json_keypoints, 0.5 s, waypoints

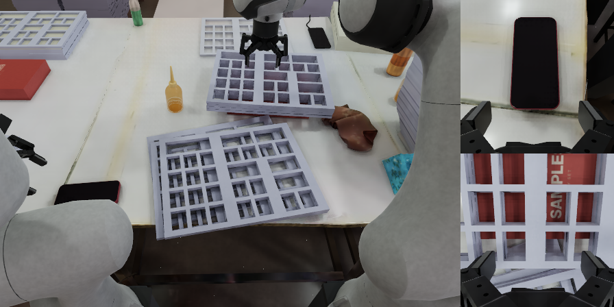R 683 -100 189, 1 -1 -100, -10 -100 1, 85. L 304 500 106, 5 -50 -87, -100 -9 0, 85. Camera -161 28 714, 66 -2 -75, -2 -100 1
{"right": {"points": [682.1, -98.6, 308.5, 688.1, -47.9, 187.9, 677.9, -152.3, 189.1]}, "left": {"points": [298.9, 559.3, 210.5, 252.2, 495.0, 106.4, 356.8, 504.5, 106.5]}}

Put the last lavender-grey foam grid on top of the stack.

{"done": true}
